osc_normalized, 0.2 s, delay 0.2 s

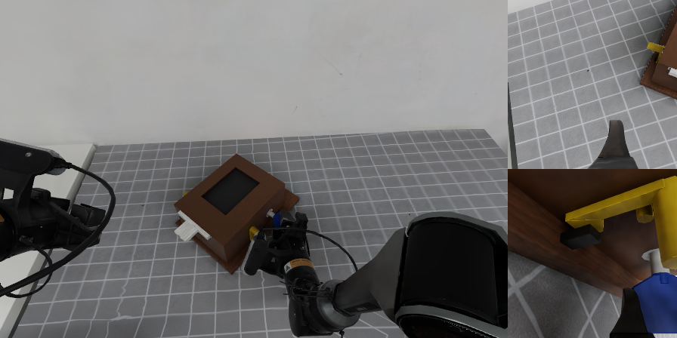R 330 -7 50, 92 13 -37, 39 -34 86, 39. L 228 293 266, 65 -5 -76, -25 -96 -15, 45. Camera 11 38 597, 66 2 -75, 0 -100 -3

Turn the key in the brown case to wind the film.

[0.000, 0.000, 0.000, 0.000, 0.000, 0.000, -0.03, 0.000, 0.000, 0.000, 0.000, 0.000, 0.000, 0.09]
